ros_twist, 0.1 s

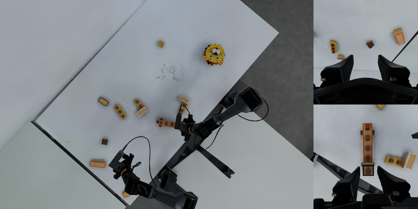R 125 11 85, 22 15 -96, 52 -85 -2, 47. L 273 361 180, 50 2 -86, -8 100 -3, 54. Camera 284 52 1340, 3 -3 -100, -75 -66 0

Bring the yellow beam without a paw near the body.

right_twist: {linear: {x: 0.047, y: -0.040, z: 0.082}, angular: {x: 0.03, y: 0.04, z: -0.10}}
right_gripper: {position: 0.048}
left_twist: {linear: {x: 0.143, y: -0.051, z: -0.025}, angular: {x: -0.03, y: 0.22, z: -0.20}}
left_gripper: {position: 0.055}
